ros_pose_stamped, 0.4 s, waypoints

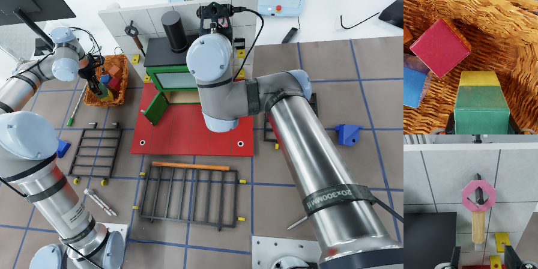R 669 -140 394, 77 -1 -64, 0 -100 1, 46. L 721 489 100, -7 16 -98, -90 -45 -1, 50. Camera 160 -198 895, 37 18 -91, 7 -98 -16
right_pose: {position: {x: 0.6686, y: -0.1395, z: 0.3939}, orientation: {x: 0.904, y: 0.000, z: 0.427, w: 0.005}}
right_gripper: {position: 0.0457}
left_pose: {position: {x: 0.7209, y: 0.4888, z: 0.0997}, orientation: {x: -0.847, y: 0.524, z: 0.073, w: 0.048}}
left_gripper: {position: 0.0499}

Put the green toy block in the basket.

right_gripper: {position: 0.0458}
left_pose: {position: {x: 0.7195, y: 0.4638, z: 0.1043}, orientation: {x: -0.826, y: 0.557, z: 0.072, w: 0.046}}
left_gripper: {position: 0.0090}
